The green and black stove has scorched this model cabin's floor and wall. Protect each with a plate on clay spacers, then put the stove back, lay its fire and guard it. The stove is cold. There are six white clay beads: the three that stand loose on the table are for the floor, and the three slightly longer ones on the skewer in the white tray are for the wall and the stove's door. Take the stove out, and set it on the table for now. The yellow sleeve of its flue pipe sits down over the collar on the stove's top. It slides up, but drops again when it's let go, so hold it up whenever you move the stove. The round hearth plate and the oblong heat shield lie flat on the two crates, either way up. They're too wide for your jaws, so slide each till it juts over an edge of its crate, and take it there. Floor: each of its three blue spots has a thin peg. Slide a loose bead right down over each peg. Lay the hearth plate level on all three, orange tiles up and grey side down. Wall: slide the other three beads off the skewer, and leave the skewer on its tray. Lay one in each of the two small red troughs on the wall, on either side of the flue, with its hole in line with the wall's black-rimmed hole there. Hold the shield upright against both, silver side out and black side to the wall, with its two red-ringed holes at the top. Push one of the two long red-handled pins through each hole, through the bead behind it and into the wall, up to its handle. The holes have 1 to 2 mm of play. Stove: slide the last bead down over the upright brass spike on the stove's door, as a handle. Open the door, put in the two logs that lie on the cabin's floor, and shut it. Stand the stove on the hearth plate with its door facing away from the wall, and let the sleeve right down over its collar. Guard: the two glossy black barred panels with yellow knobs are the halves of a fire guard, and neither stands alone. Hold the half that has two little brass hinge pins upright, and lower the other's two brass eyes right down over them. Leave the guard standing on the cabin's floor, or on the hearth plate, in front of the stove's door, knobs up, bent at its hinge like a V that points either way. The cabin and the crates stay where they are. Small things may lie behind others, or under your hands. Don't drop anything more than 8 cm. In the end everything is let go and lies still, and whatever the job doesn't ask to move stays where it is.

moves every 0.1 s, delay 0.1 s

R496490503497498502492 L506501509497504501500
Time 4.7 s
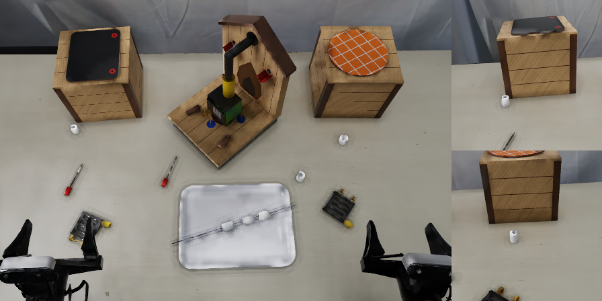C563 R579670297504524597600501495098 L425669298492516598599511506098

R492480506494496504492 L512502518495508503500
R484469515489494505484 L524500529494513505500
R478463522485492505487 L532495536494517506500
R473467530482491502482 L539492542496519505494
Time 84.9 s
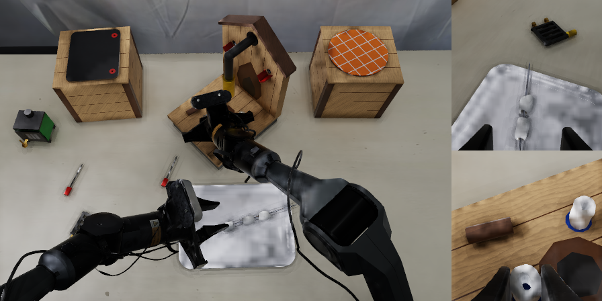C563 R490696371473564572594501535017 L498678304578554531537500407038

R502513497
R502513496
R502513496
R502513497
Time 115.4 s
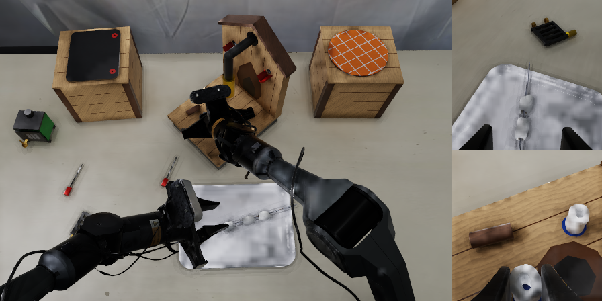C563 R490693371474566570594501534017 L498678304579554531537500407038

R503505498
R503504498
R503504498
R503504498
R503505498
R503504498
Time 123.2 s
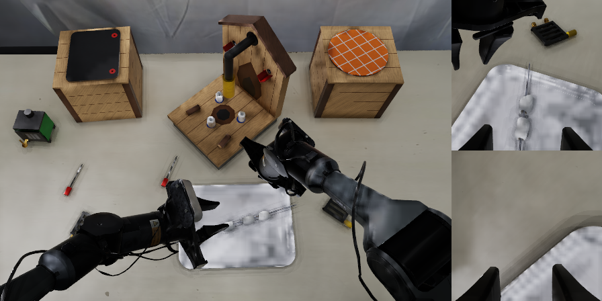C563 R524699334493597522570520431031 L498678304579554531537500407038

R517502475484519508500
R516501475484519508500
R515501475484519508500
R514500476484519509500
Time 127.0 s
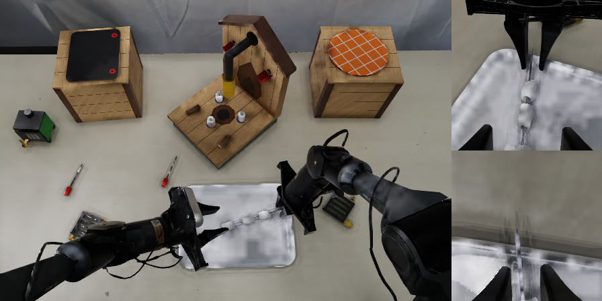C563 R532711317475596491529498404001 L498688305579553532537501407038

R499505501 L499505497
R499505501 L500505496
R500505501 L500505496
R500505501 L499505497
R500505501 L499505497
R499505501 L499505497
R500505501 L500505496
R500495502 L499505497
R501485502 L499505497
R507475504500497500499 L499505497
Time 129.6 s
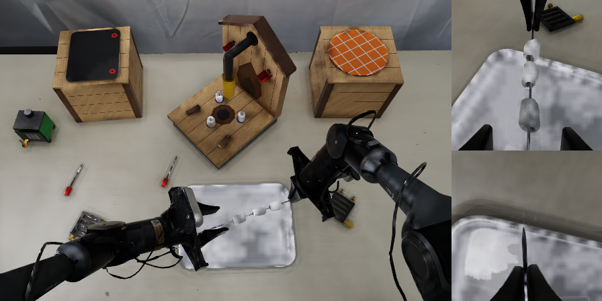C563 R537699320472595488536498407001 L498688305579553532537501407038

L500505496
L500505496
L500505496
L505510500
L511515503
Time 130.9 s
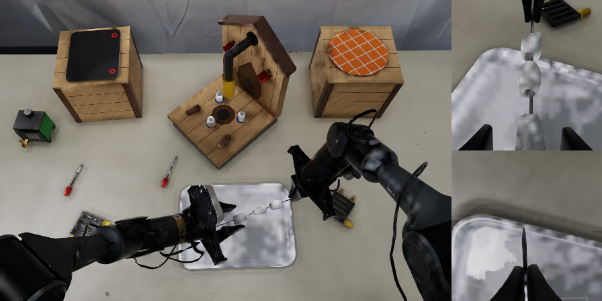C563 R538699320473595488536499407001 L507697309579554530536500407038

L504501499
L503501499
L503501499
L503501499
L503501499
L503501499
L503501499
L503501499
L502500499
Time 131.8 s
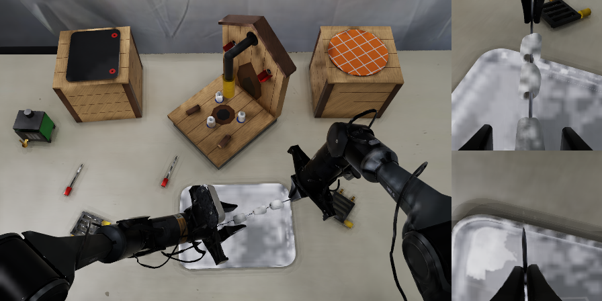C563 R538699320473595488536499407001 L507697309579554530536499407038

hold
hold
hold
L501500499500500499495
L501500499500500499495
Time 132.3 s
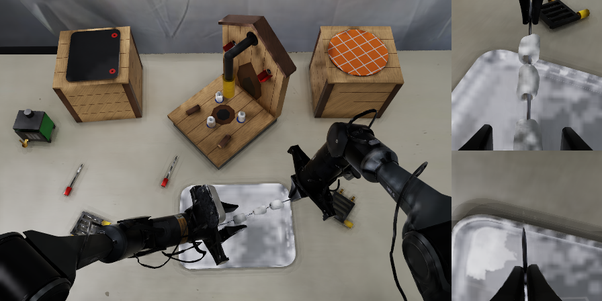C563 R538699320473595488536499407001 L508697309579553530536499407037

L500501499499500500492
L499502499499500500492
L499502500499500501492
L499501499500500501492
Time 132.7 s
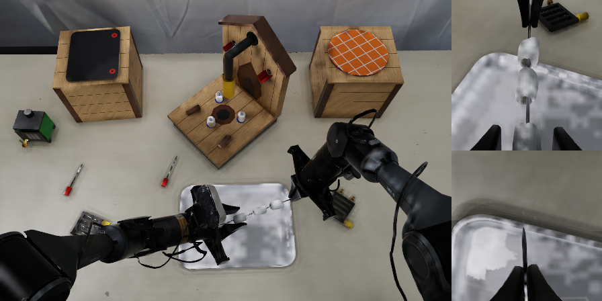C563 R538699320473595488536499407001 L508696309580552530536499407026

L499501499500500501492
L499502499500500501492
L498502500500500501492
L498502500499500501492
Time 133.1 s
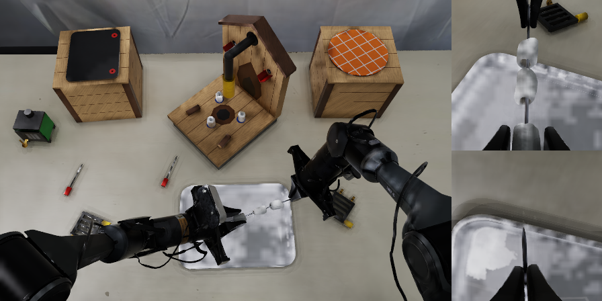C563 R538699320473595488536499407001 L508696309580552530536499407017

L498502500499500501495
L498502500500500501495
L490502497500500501506
L481501493
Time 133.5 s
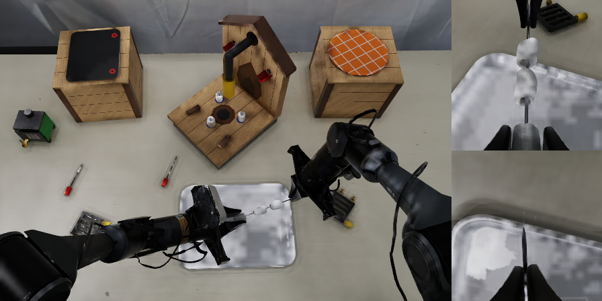C563 R538699320473595488536499407001 L508696309580552530536499407017

L473501489
L468501487
L467501486
L467500486
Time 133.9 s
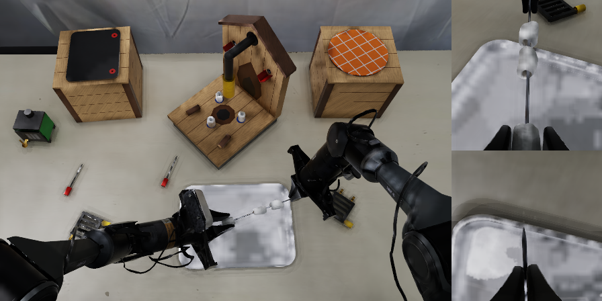C563 R538698320473595488536499407001 L500696306580553530536498407017

L467500486
L468500485
L468500484
L468500484
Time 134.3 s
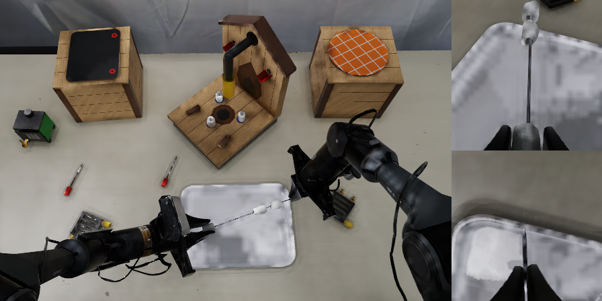C563 R538698320473595488536499407001 L489696302580552530536500407017

L469501484
L469501483
L470501483
L470501482
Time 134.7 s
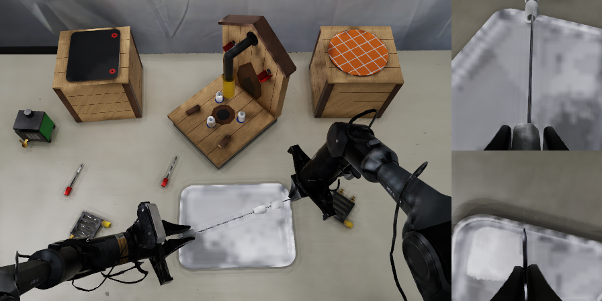C563 R538698320473595488536499407001 L479695299580552531536500407017

L473501483498500501500
L475501483
L485501487
L494501489
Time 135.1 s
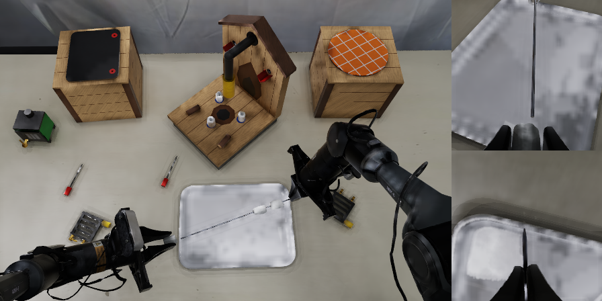C563 R538698320473595488536499407001 L471695296579552531537500407017

L499502492
L499502493
L499502494
L500502494
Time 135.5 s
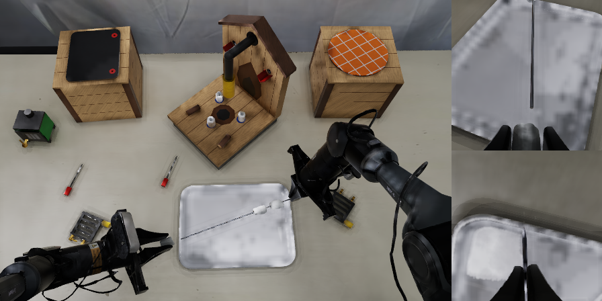C563 R538698320473595488536499407001 L471695295580552531536500407017

L500502494
L500502494
L500502494
L500502494
L500502494
L500502494
L499502494
L499503507500500504500
L498503519501500507500
L502503540501495511500
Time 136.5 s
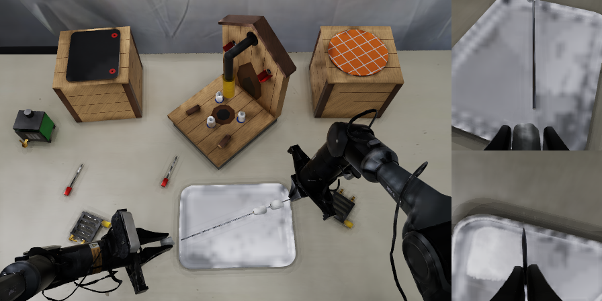C563 R538698320473595488536499407001 L471694297579554530535502406017

L505503556499490514500
L512498563498484511500
L517493564498480507500
L522487561499480502500
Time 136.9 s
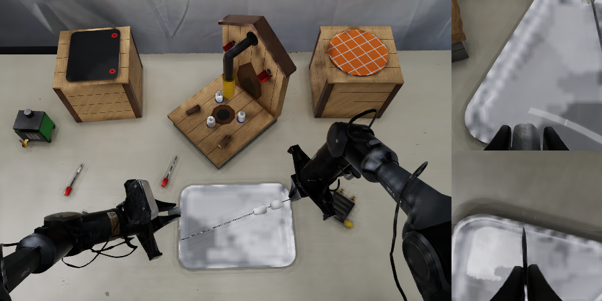C563 R538698320473595488536499407001 L476693316568562539544508410017

L523483560500480499500
L525479558501482496500
L526476556502484495500
L528474554503486494500
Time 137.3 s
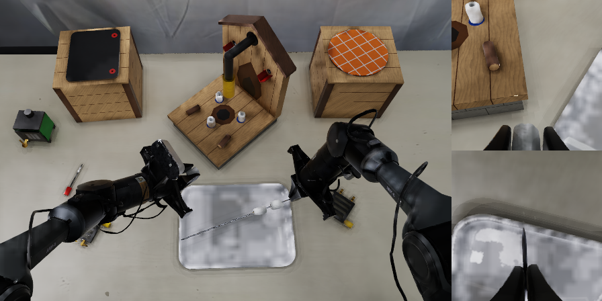C563 R538698320473595488536499407001 L486686336562558552559508420017

L529473552503487493500
L531472550503488492500
L532471549503489492500
L533470547504490491500
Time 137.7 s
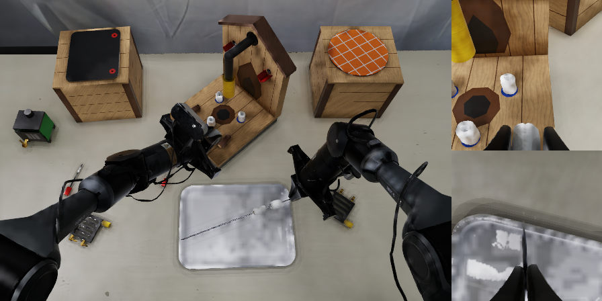C563 R538698320473595488536499407001 L498676354561549562568507427017

L534469546504490491500
L534469542504491491500
L533469539504492491500
L525475530503494493500
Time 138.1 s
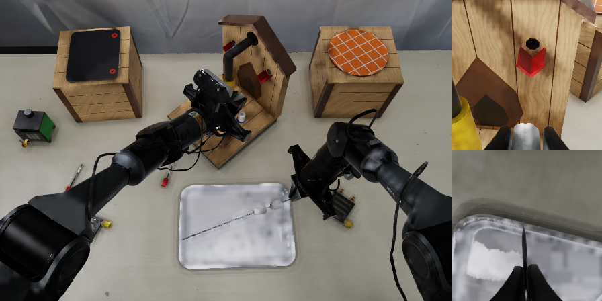C563 R538698320473595488536499407001 L511665368561538570575502434017

L518482522502495494500
L508492513500497497500
L501498507
L497501503
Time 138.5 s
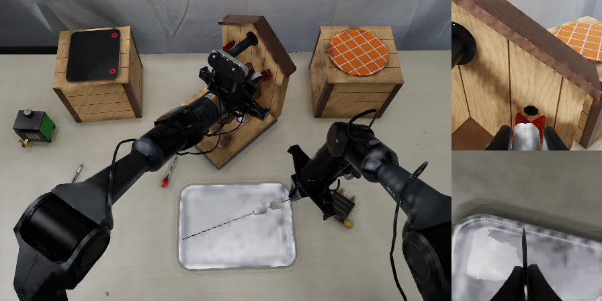C563 R538698320473595488536499407001 L516660374561533572576499436017

L496501502
L496500502
L496501502
L496501502
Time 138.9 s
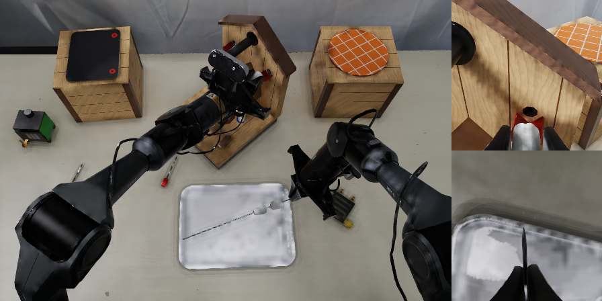C563 R538698320473595488536499407001 L516660374561533572576498435017

L496500502
L496500502
L496500502
L496500502
L496500502
L496500502
L497500502
L497500501
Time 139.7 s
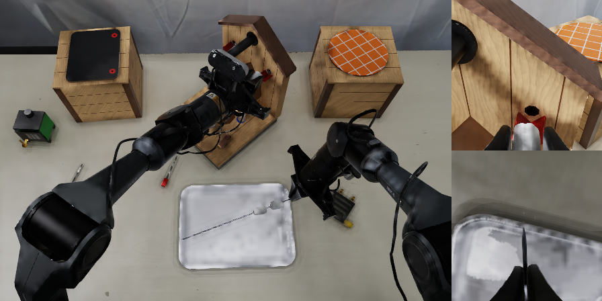C563 R538698320473595488536499407001 L516660374561534572577499436017

L497500501
L502502505
L507503509
L510505512
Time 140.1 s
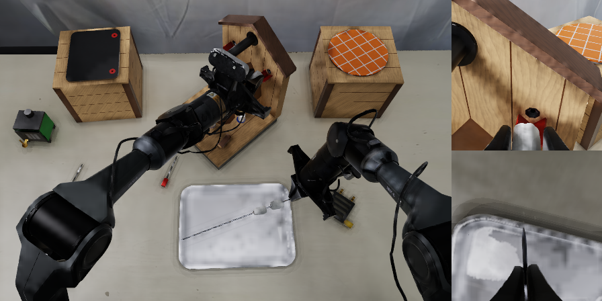C563 R538698320473595488536499407001 L517661375561533572577498436017

L511506512
L508505509
L505504506
L504502505
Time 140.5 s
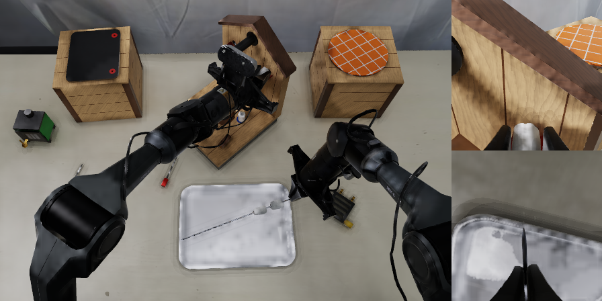C563 R538698320473595488536499407001 L521662379561534572577499436017

L503502505
L502501504
L501501504
L501501503500499500521
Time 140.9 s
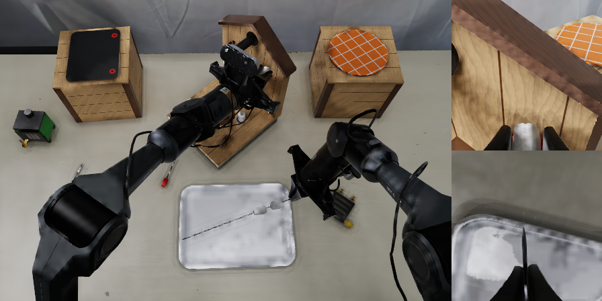C563 R538698320473595488536499407001 L521663379560534572577499436017

L502501503500499500521
L500501502500499500512
hold
hold
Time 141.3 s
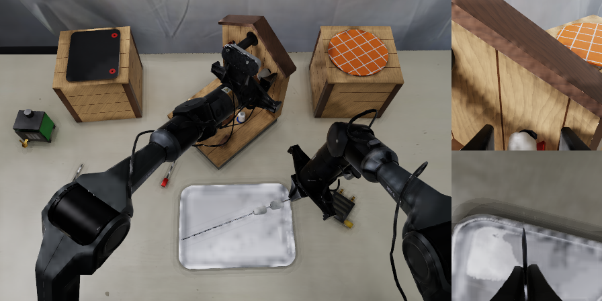C563 R538698320473595488536499407001 L522663380560534572577499436037

hold
hold
L496495498
L494490496
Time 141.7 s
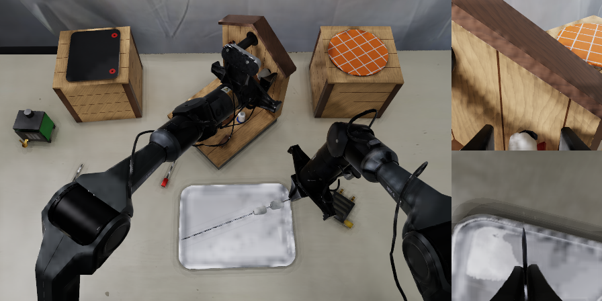C563 R538698320473595488536499407001 L522663380560534572577499437037

L486489488
L478489480
L478500468500504503500
L482509458499507504500
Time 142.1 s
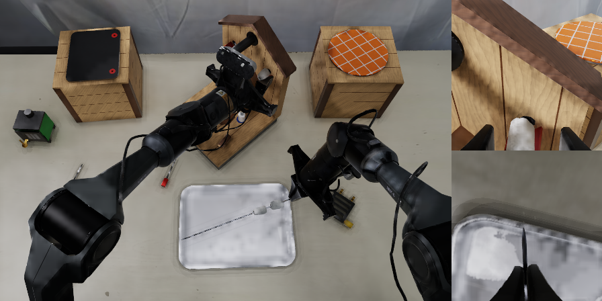C563 R538698320473595488536499407001 L518661373560536572577500436037

L488519448498511505500
L491525441498513505500
L492527438498515505500
L495527436498516505500
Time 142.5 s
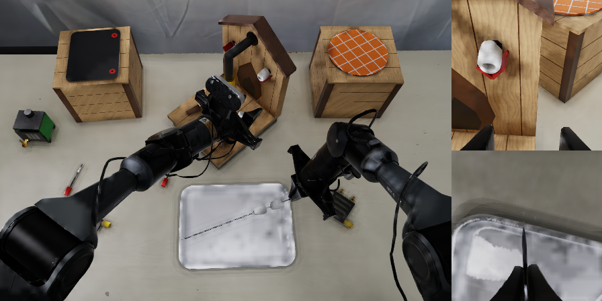C563 R538698320473595488536499407001 L513670356566543562568502427037

L496526435498516504505
L496526434498516504505
L495527433498516503500
L494527433498516503500
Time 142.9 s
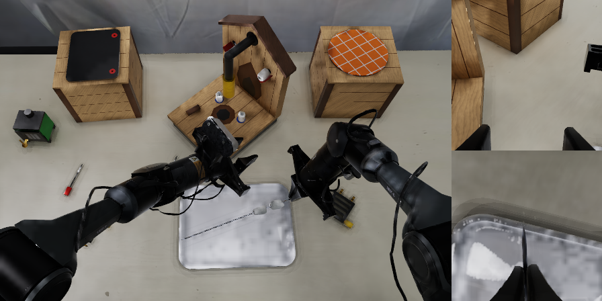C563 R538698320473595488536499407001 L511680334573549548555502416041

L493526435497515502500
L493524438497514501500
L494517451497511500500
L495512462498509500500
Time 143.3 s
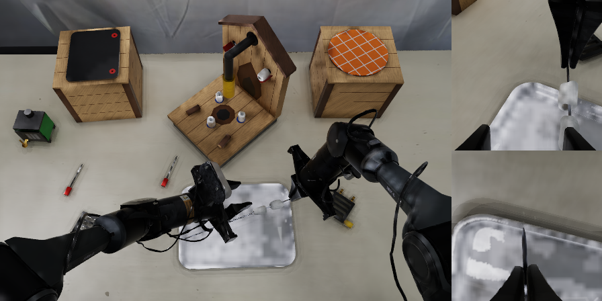C563 R538698320473595488536499407001 L509690314577553534540500409041

L497504478499505499500
L499500488500503499500
L500498494
L500498495
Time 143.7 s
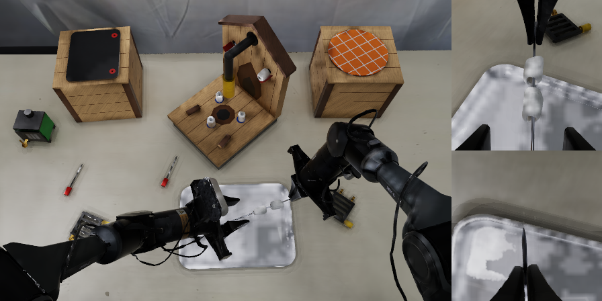C563 R538698320473595488536499407001 L508691310578554531537499407041

L499498495
L499498495
L499498496
L499498496
L499498496
L499498496
L499498496
L499498496
L499499496
L499500497
hold
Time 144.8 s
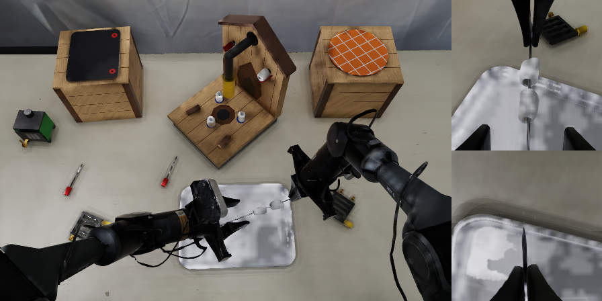C563 R538698320473595488536499407001 L508690309579553531537499407041

hold
hold
L506504502
L513508505
L520512508
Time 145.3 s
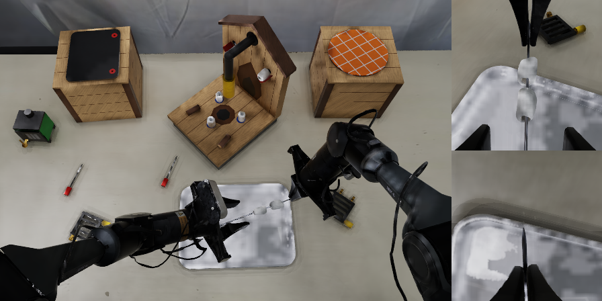C563 R538698320473595488536499407001 L509691309579553530536499407041

L523513511
L522512511
L519510509
L515507508
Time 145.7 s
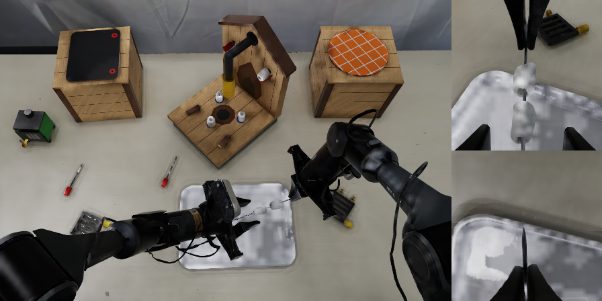C563 R538698320473595488536499407001 L516695311579553530536499407041

L512506507
L508504505
L505502504
L503501503
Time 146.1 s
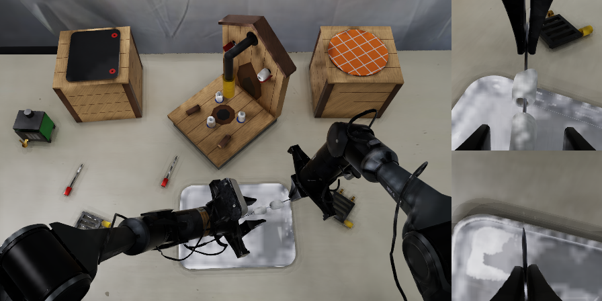C563 R538698320473595488536499407001 L518697312579553530536499407041

L503501503
L503501503
L503501503
L503501503
L503501503
L503501502
L502501502
hold
